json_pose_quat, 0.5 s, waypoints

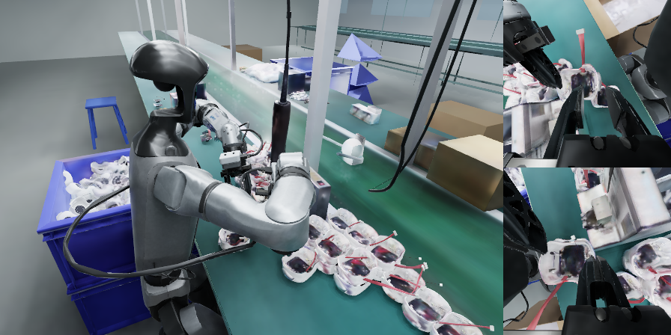R 220 -59 131, 4 56 -83, 93 -31 -17, 2. L 153 -14 156, -11 -69 -71, -92 34 -20, 31. Camera -50 -572 583, 34 80 -50, 92 -39 0
{"right": {"position": [0.220, -0.059, 0.131], "rotation": [0.230, -0.790, -0.539, -0.180], "gripper": 0.002}, "left": {"position": [0.153, -0.014, 0.156], "rotation": [0.249, 0.498, -0.780, 0.285], "gripper": 0.031}}

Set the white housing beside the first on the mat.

{"right": {"position": [0.178, -0.102, 0.093], "rotation": [0.245, -0.776, -0.529, -0.243], "gripper": 0.000}, "left": {"position": [0.166, 0.054, 0.167], "rotation": [0.253, 0.554, -0.742, 0.282], "gripper": 0.032}}
